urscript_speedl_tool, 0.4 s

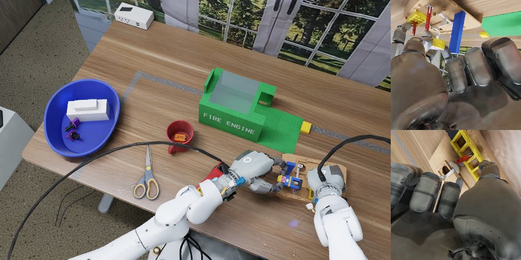R 368 961 290, 46 88 -7, -22 5 -97, 40, tips -59 -137 234, -56 -186 236, -23 -142 136, -2 -144 133, 17 -151 126. L 251 920 312, 66 75 -9, 27 -13 95, 17, tips -75 150 217, -76 177 219, -45 148 126, -24 150 123, -4 157 116. Camera 1034, 0 89 46, 100 0 0

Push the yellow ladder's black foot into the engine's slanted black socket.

speedl(in_tool([-0.022, 0.003, 0.042, 0.00, 0.00, -0.01]), a=5) # right
rq_move(151) # right
set_thumb([0.000, 0.000, 0.000]) # right
set_index([0.000, 0.000, 0.000]) # right
set_middle([0.000, 0.000, 0.000]) # right
set_ring([0.000, 0.000, 0.000]) # right
set_little([0.000, 0.000, 0.000]) # right
speedl(in_tool([0.066, -0.062, -0.091, -0.02, 0.17, 0.46]), a=5) # left
rq_move(255) # left
set_thumb([0.000, 0.000, 0.000]) # left
set_index([0.000, 0.000, 0.000]) # left
set_middle([0.000, 0.000, 0.000]) # left
set_ring([0.000, 0.000, 0.000]) # left
set_little([0.000, 0.000, 0.000]) # left
